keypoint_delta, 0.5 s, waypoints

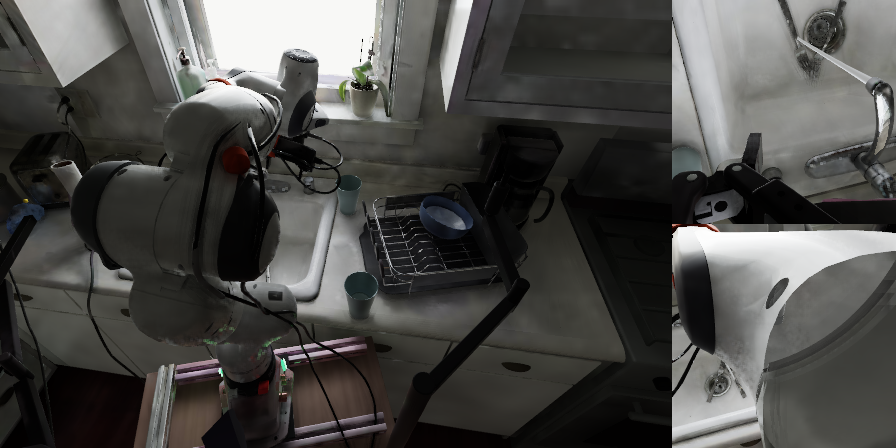R -141 611 786, -21 97 14, -95 -24 21, 88. Camera 1094, 0 72 70, 100 0 0

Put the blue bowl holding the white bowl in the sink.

R707529523529491472563513556
